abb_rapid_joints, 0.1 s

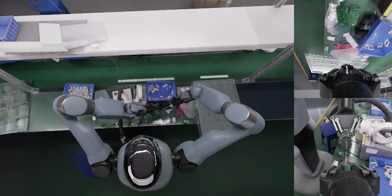R joints -91 -53 29 111 73 27 -47, 337 -163 203, -14 63 -77, 97 23 1, 15. L joints 108 72 -69 -128 68 8 5, 330 -138 212, 18 -75 -64, 97 23 0, 6. Camera 66 -18 1287, 31 -1 -95, -5 -100 0
T_ROB_R: MoveAbsJ [-91.1,-52.7,29.2,110.8,73.0,27.0,-46.7], vmax, fine, tool0;
T_ROB_R: g_MoveTo 15.4;
T_ROB_L: MoveAbsJ [108.2,71.9,-68.9,-127.9,67.5,8.1,4.7], vmax, fine, tool0;
T_ROB_L: g_MoveTo 5.6;

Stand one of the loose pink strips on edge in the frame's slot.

T_ROB_R: MoveAbsJ [-91.1,-51.9,29.8,110.7,72.6,26.1,-47.0], vmax, fine, tool0;
T_ROB_R: g_MoveTo 15.9;
T_ROB_L: MoveAbsJ [111.9,67.9,-72.5,-127.8,48.1,5.5,4.8], vmax, fine, tool0;
T_ROB_L: g_MoveTo 1.4;
